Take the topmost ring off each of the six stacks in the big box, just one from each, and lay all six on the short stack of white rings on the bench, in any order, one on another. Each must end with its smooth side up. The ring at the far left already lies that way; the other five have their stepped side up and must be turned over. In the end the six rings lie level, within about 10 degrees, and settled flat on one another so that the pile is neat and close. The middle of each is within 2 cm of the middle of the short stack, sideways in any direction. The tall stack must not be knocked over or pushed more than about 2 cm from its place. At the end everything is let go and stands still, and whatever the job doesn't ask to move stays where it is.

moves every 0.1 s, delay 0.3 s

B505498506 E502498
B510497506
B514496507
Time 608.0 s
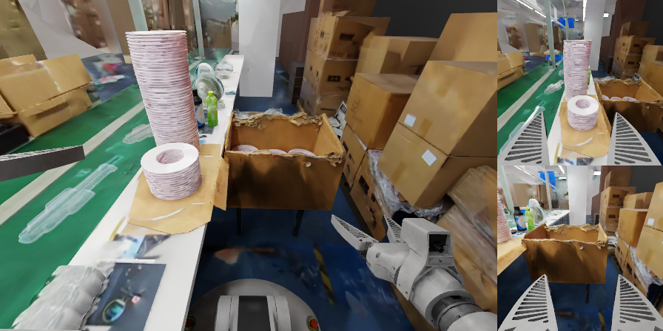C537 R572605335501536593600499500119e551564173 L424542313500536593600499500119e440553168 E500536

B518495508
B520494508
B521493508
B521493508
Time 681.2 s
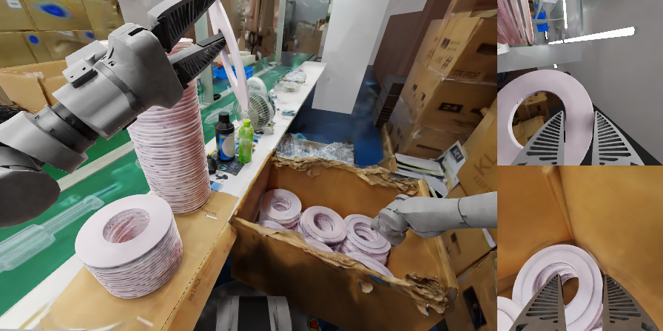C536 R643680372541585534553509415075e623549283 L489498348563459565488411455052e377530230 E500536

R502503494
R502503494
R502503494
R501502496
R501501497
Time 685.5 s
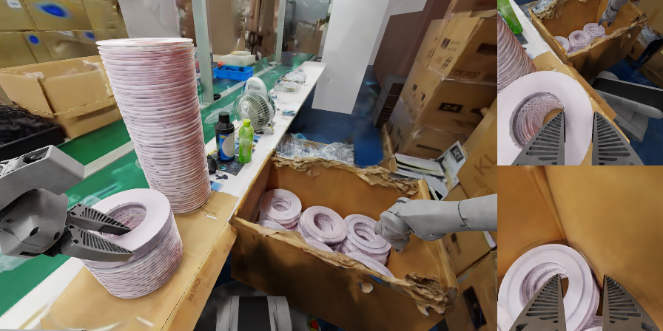C536 R645681369542585531551506414075e623549283 L441591308542587526551500414051e382519209 E500536

L498500501
L498500501
L498499501
L498499501
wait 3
R499502501 L499501501
R499504501 L500502501501499501490
R499505501 L500503501
R498504502 L501503500e502489497
R498504502501500501500 L502503500e502487497
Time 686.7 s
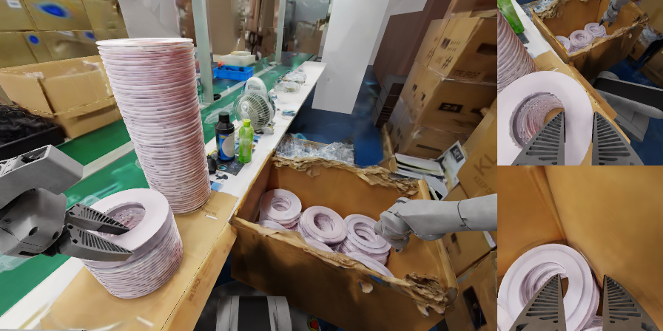C536 R645682369542585531551506414075e623549283 L440591309542587526552501415050e382518208 E500536

R498504503 L502504498
R498504503 L502503499
R497504503 L502502501501501500490
R497504504 L502502501
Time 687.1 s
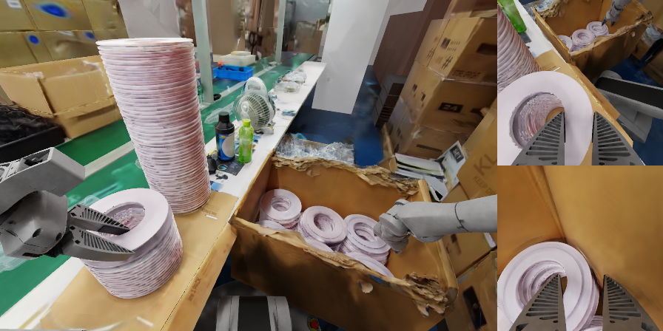C536 R645684369542585531551506414075e623550283 L440592309541587527553502415050e382516208 E500536

R498504504501500502500 L501503501
R497504504 L501503501e501494498
R497504502 L501503501e502494497
R497504502 L502503499
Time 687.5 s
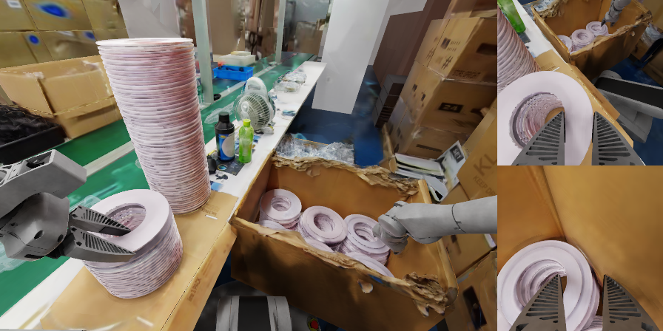C536 R645685369542585531551506414075e622551284 L441593309541587527552502415050e382516207 E500536

R497505503e499508497 L502502499
R497505503e498508497 L502502500
R500507496 L502502500
R499505499 L502502500501500500490
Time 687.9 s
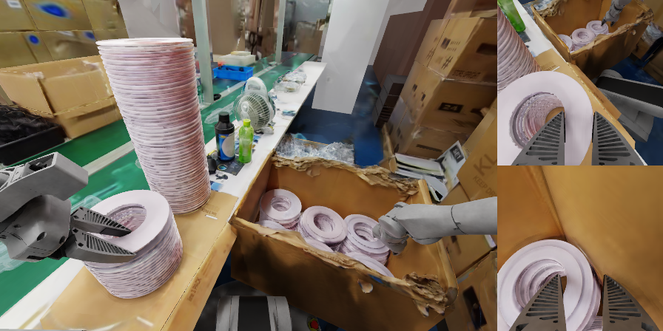C536 R644687370541586532550508414075e622552284 L440594309541587528552503415050e383514207 E500536

R498504502 L501502500
R498504503 L502502500
R497504503 L502501501
R497505503 L501501501
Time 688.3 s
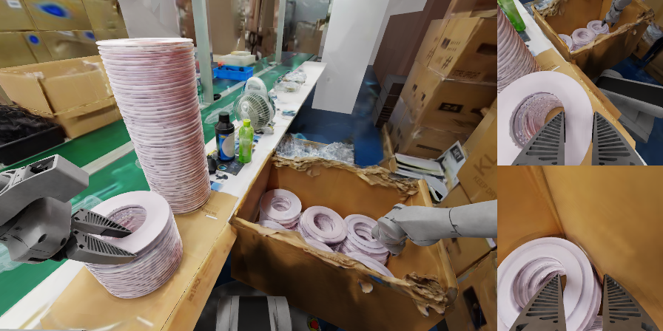C536 R644689369541586531550507414075e621554283 L440595309541587528553503415050e383515207 E500536

R497504503
R497503502 L501502501
R496502502 L501503500
R496501503500499501465 L501502500500501500517
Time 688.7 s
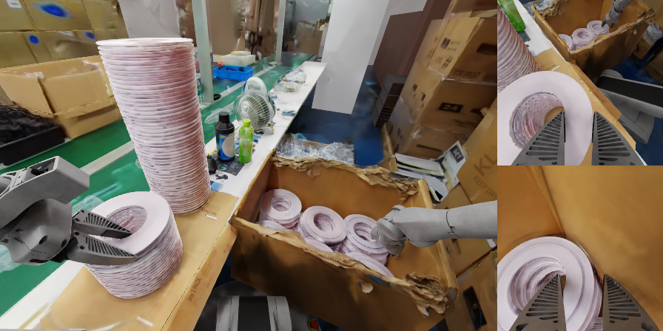C536 R645690369541586531550507414075e620556284 L440595309541587528553503415050e383515207 E500536

R497501503500499501465 L502501500500501500517
R498500503500500501484e500504497 L502501500500501500512
R498500501500500500489e500504496
R500502499500499500489
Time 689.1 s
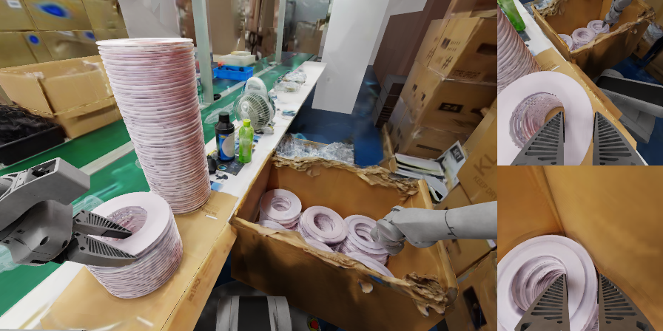C536 R644691369541586531551507414054e620556284 L440596309540587528553503415059e383515207 E500536

R499501501500499500489
R498500501
R498500501
R498500501
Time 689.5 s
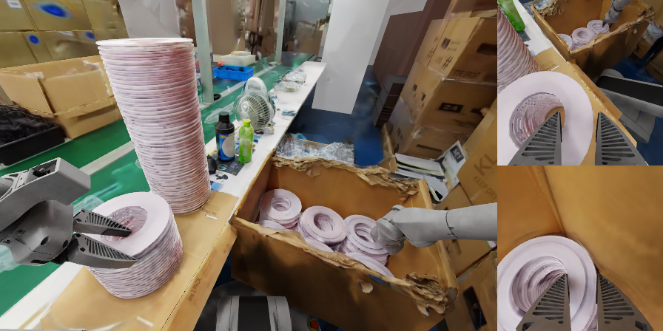C536 R644691369541586531550507414051e620557283 L440596309541587528552503415065e383515207 E500536

R498500501
R499500502
R499500502
hold
R497495500
R496489499
R495485499
R496484501501499501490
R496483502
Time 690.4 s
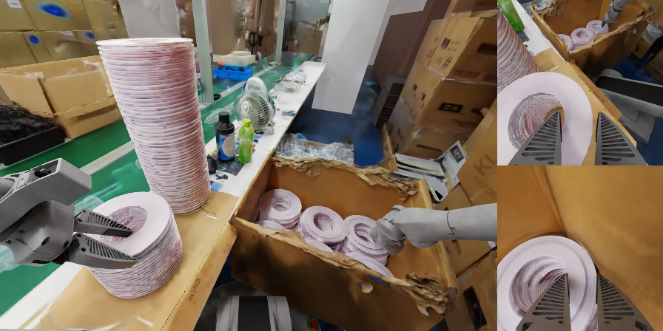C536 R643690369540586531551507414051e621556282 L441596309541587528552503415065e383515207 E500536

R499483499
R498483499500499500490
R499486500
R496488503499498501490
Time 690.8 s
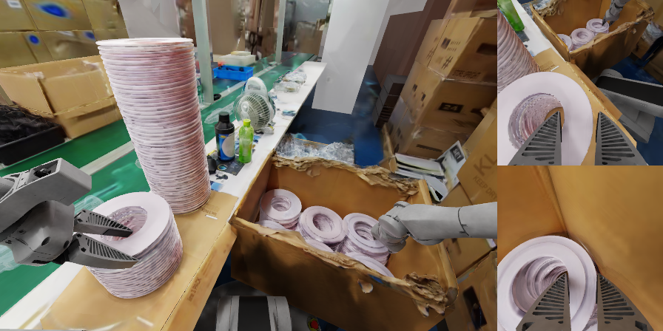C536 R641685368539587531552508415051e624552280 L441596309541587528552503415065e383515207 E500536

R492490504498497502490
R490489506499496502490
R489490505499496502490
R489490505498497503490
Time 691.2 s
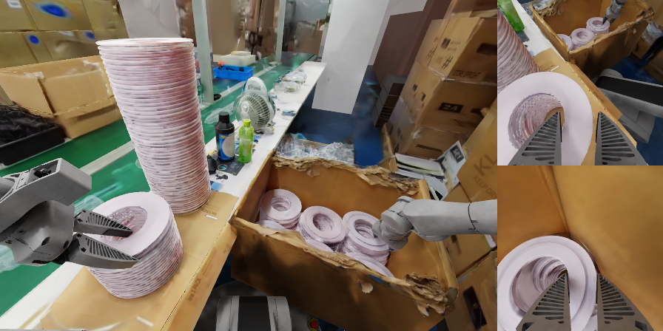C536 R639680367537588531553507416051e625549278 L441596309541587528552503415065e383515207 E500536

R489490505498497503490
R489489506499497502490
R490490505499497502490
R479484509497493505490 L500490500
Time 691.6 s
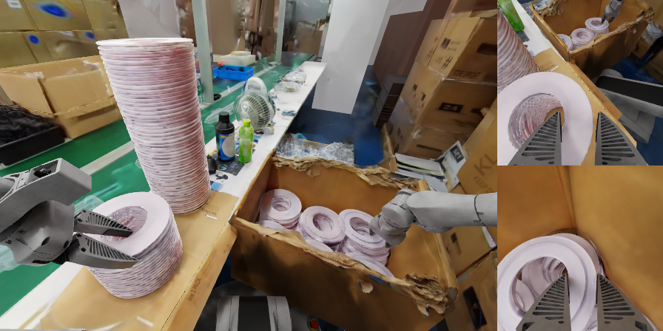C536 R634677368532590530558506419051e626547278 L441596309541587528552503415065e383515207 E500536

R469477513495489507490e501482508 L500481500
R461468518496487508490e501479509 L504475500500498496500
R457462522498486508490 L508473501500497493500
R460463519500488508490 L511473506501495488500
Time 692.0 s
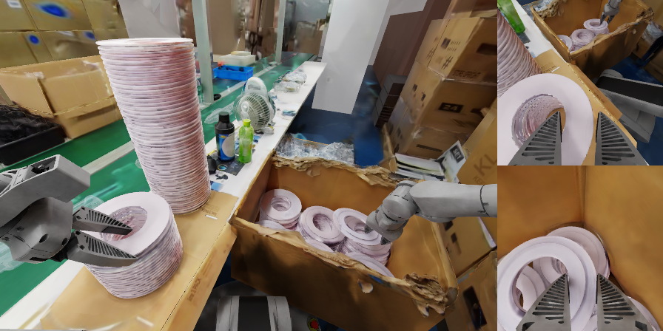C536 R627673369525593528564506423051e627544279 L441594310540587528551504414065e383515207 E500536

R464465518501490508490 L515474510501494483500
R464466517501490508490 L515473514502494482500e502509494
R463465517502490508490 L515472516503494482500e502509495
R460463517503490509490 L516472514502494483500
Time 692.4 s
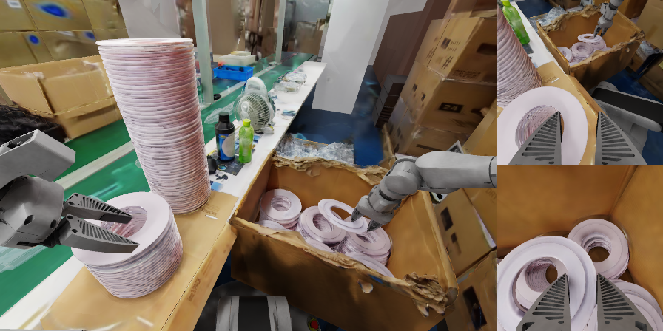C536 R611660375510596527576510436051e627538281 L445583311550581530555497417065e383517205 E500536

R456462517503489510490e498484508 L516469513502495484500
R455461515503489510490e498484509 L516469511501496485500
R456457515503489510490 L517468511501497485500
R456458512503489510490 L517469512501497484500
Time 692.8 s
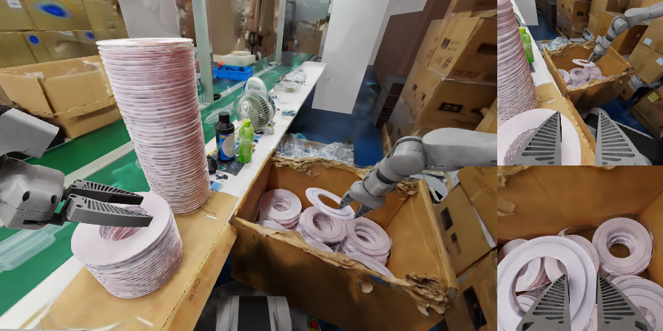C536 R596648380495595529583521448051e627534283 L452573316566565536559484421065e384521204 E500536

R456458511504489510490 L517469513502496484500
R456457509505490511490 L517468513501496484500
R457457508505490512490 L516468513501496484500
R458456506505491512490 L515469513501496484500
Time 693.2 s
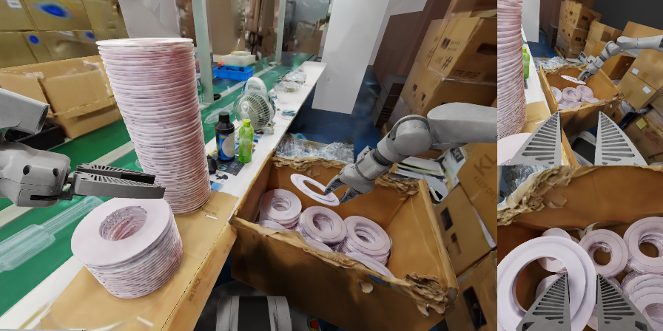C536 R579633385477593530587534463051e626529285 L460560320578549540558471424065e383524205 E500536

R459455505505491512490 L515468513500497485500
R459454502505491512490 L515468513500497485500
R461454501505492512490 L516469512500497485500
R462453500505492512490 L515469511500497485500
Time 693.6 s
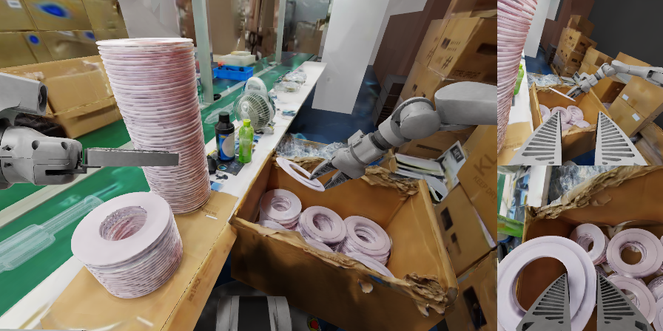C536 R561617387459585531584549478051e626526287 L467548325584530544553458427065e383526206 E500536

R462452498505492512490 L515469511499497486500
R463452497505492513490 L515469511499497486500
R463451495505492513490 L515470511499497486500
R467452494505493512490 L514469511499497486500
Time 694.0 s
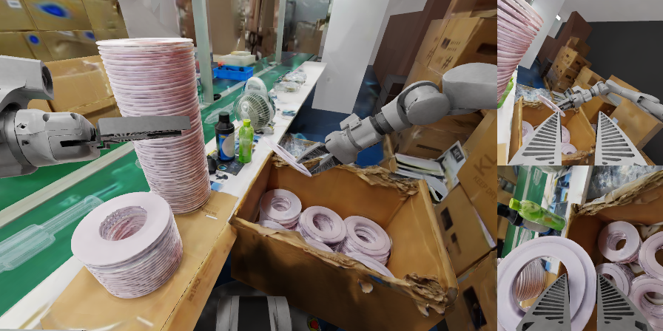C536 R546599387442575531577563492051e626524287 L473536330587512548546446430065e382527207 E500536

R468451493505493512490 L514469510498497486500
R468450490505493513490 L513469509498497487500
R469450489506494513490 L513469509498498487500
R471451488506494513490 L513469509498498486500
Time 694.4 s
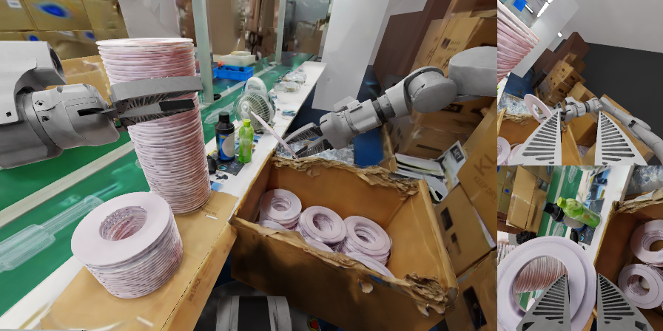C536 R531581384426561528565576504051e625523288 L479524335585496552538436434065e381528210 E500536

R473450489505494513490 L512469510497497486500
R474450487505494513490 L511469509497497487500
R474451484505494513490 L511469508497498487500
R476451483505494514490 L511469506497498487500
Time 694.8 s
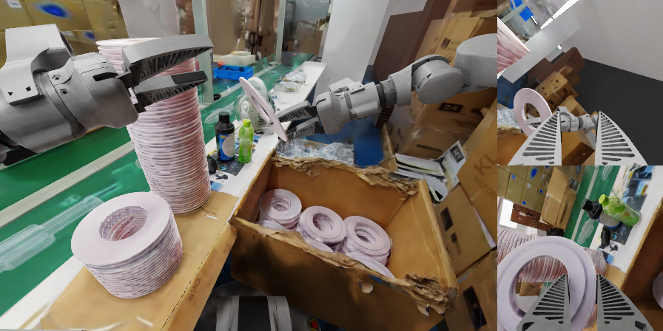C536 R519561380414545525549586515051e626522288 L484511339581482556527426438065e380528214 E500536

R477451485505495514490 L510469505497498488500
R478452484505495513490 L509470504498498488500
R479451483505495514490 L508470504498498488500
R483457485504496512490 L507474503497498490500
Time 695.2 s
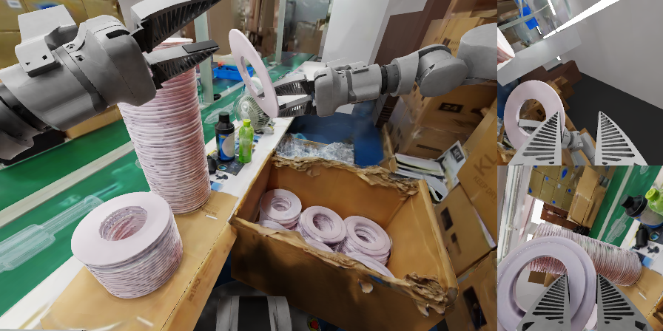C536 R508541373405526519530592525051e626522287 L488499343574470561515419443065e378528219 E500536

R487464486503497510490e500495499 L506478502497499491500
R491471490502498508490e500495499 L504484501498499493500
R494476494503498506490 L504489501498499495500
R497486498502499503490 L503494501499500497500
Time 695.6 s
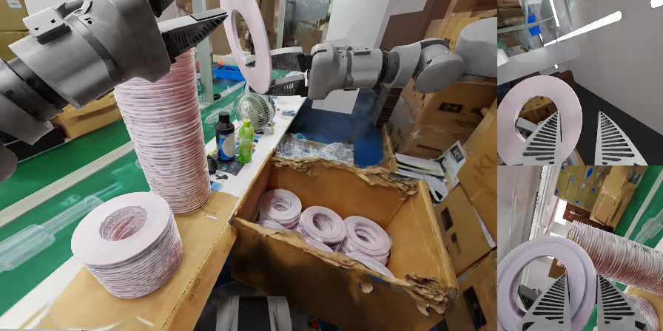C536 R500524366401509514513594533051e626522287 L490489345566462565503415447065e377527225 E500536

R499494500 L502497500
R500497501
R500497501 L499498499
R500497501 L499498499
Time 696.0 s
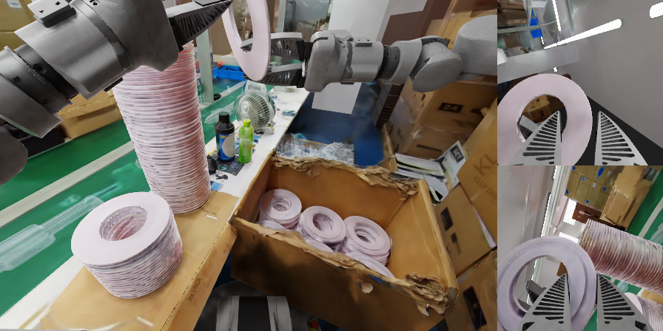C536 R498517364401502512506594535051e626521287 L491485346563460566499414449065e377526229 E500536

R501497502
R501497502
R500497501
R500497501
R500497501
R501497501
R501497501
R500497501
R500497501
R500497501
R500497501 L502500501500500500512
R500497501 L503500501500500500512
R500497501 L504500501500500500506
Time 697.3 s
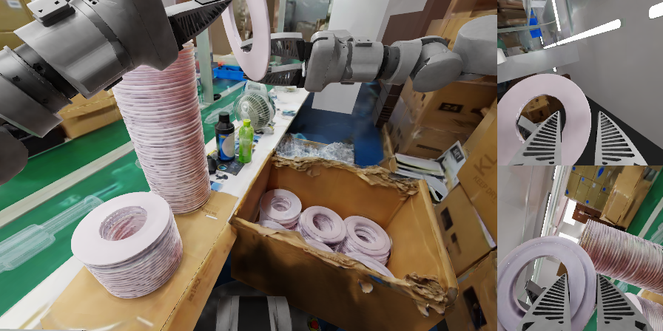C536 R498517364401502512506593535051e626521287 L491485345563459566499414449065e377526229 E500536

R500498501 L504500501
L504500502
L504500502
L504500501
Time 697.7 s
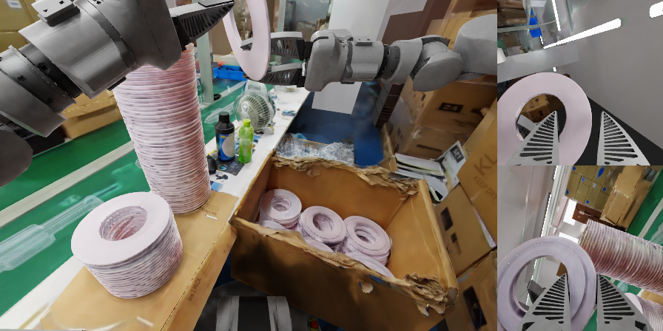C536 R498517364401502512506593535051e626521287 L492485346563459566498414449075e377525230 E500536

L505500501
L505500501
L504500501
L504500502e500503507
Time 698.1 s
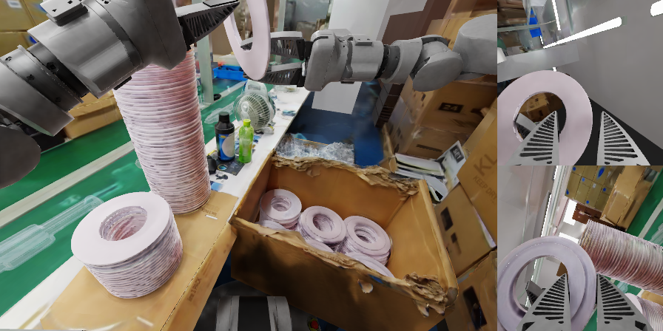C536 R498517364401502512506593535051e626521287 L494485346563459566498414449075e377524232 E500536

L504500503e500503508
L504496501
L504499502
L504500503
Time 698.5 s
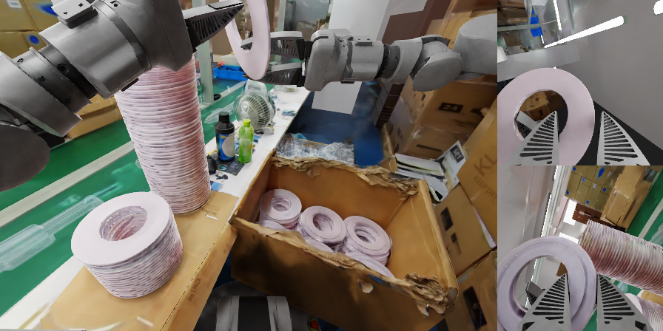C536 R498517364401502512506593535051e626521287 L496485347563460566498414449075e377524235 E500536

L504500503
L502501502
L500502502499499500465
L500502502499499500465
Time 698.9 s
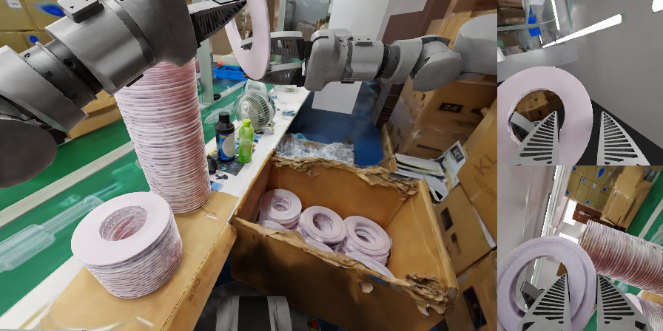C536 R498517364401502512506593535051e626521287 L497484347563459565498414448075e377523238 E500536

L500501501500500500484
L500501501500500501488e500505500
L500501501500500501488
L500500500500500501488
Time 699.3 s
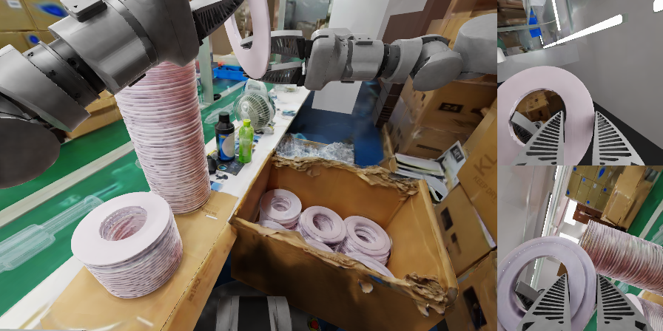C536 R498516364401502512506593536050e626521287 L498484347563459566498414449053e377523239 E500536

R501500500499500500526
R501500500499500500526
R506496502500500500517 L501501501500500500489
R511493504 L501501501500500500491
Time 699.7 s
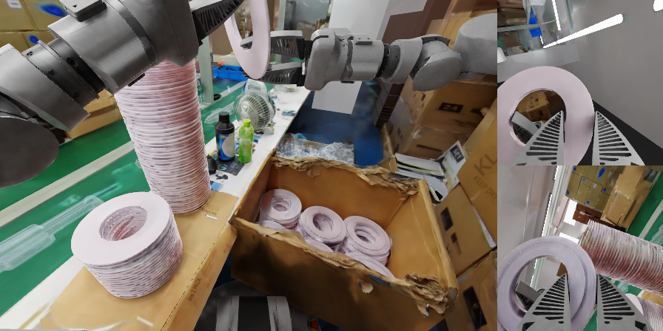C536 R498516364401502512506593536054e626521287 L497484347563459566499414449053e377524238 E500536

R518487507499499500500 L500500501500500500491
R523484508 L498499501500499500491
R514488504
R504495500
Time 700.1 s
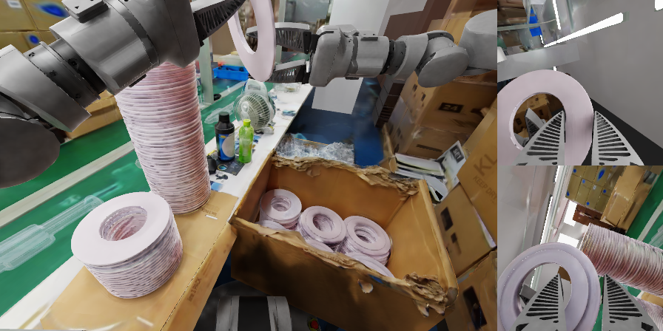C536 R501514366401502512506593535075e626520287 L498484347564460566499414449050e377524239 E500536

R500499498
hold
R499500498
R499500498
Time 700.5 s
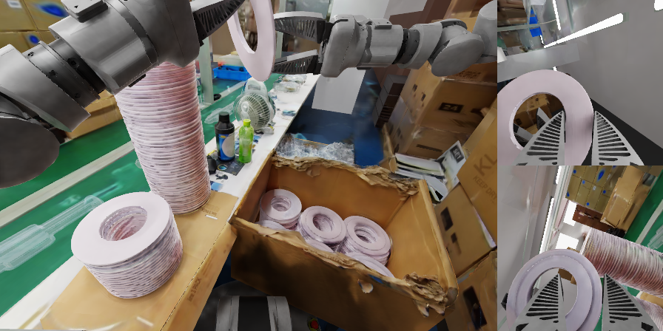C536 R506511368401502512506594535075e625519289 L498484347563460566499414449050e377524239 E500536

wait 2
R500504500e499500502
R502518506500500497500e499501502
R506542514500503492500e499503502
R509562519499504489500e500506500
R515580523499505485500e500507500
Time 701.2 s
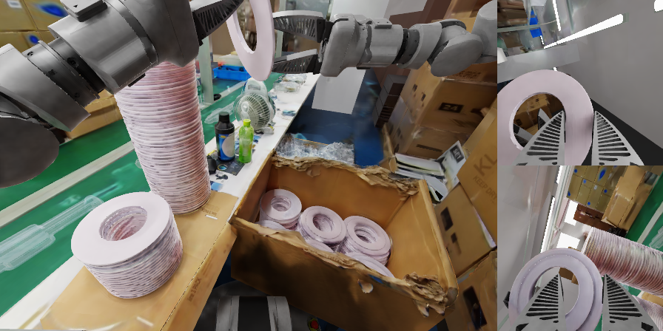C536 R506511368401502512506593535075e625519289 L498484347563460566499414449050e377524239 E500536

R521593524499506483500e500508500
R529605522500506480500e501510499
R538614518500505477500e501510499
R547620513500504476500e500511499
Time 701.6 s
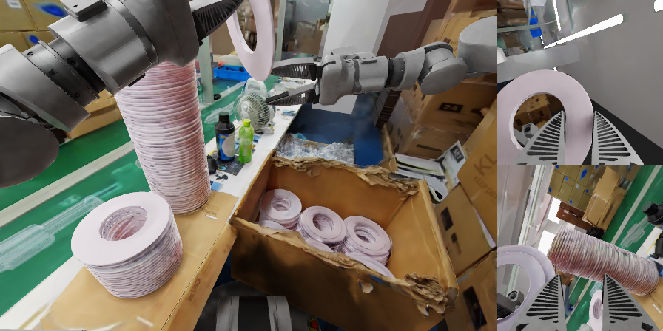C536 R511538376403520517525591534075e624521290 L498484347563460566499414449050e377524239 E500536

R555623506501502474500e501511498
R563622497502500473500e501511498
R570617489502497473500e501510497
R575609482502494473500e500510498
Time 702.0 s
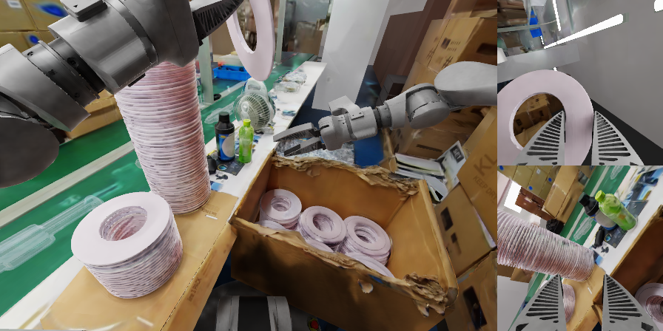C536 R528584382417550523555577533075e625524289 L498484347563460566499414449050e377524239 E500536

R577600476501492474500e500510498
R578591470501490475500e501510497
R578581466501488476500e501509496
R575570465500486477500e501508496
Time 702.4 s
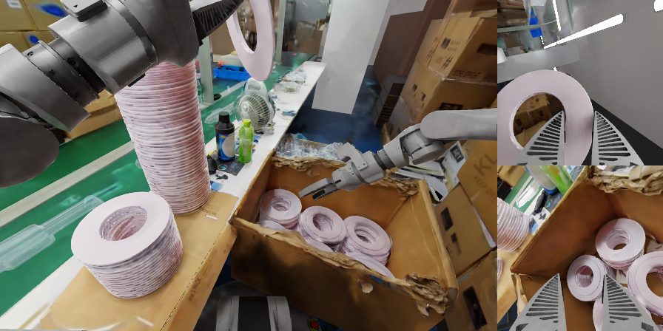C536 R558631376442579520578548539075e625528288 L498484347563460566499414449050e377524239 E500536

R570559465499485479500e501508497
R565550464499485482500e501507496
R559542465499485484500e502505496
R550533470498486487500e501504497
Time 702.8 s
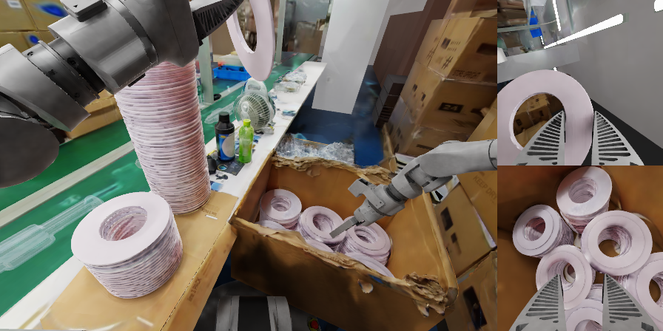C536 R590662363469594513581519555075e625532287 L498484347563460566499414449050e377524239 E500536

R541526474498488489500e501504498
R532521475498490492500e501503497
R523515482498492494500e501502498
R514509489499495496500e500502499
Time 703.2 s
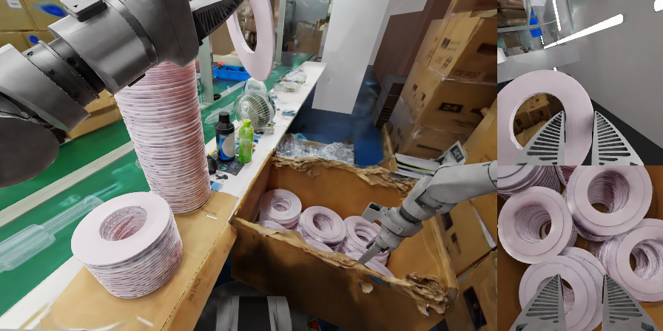C536 R613678350488599506570504571075e626534285 L498484347563460566499414449050e377524239 E500536

R506505493e501501499
R503503496
R502502497
R502502497
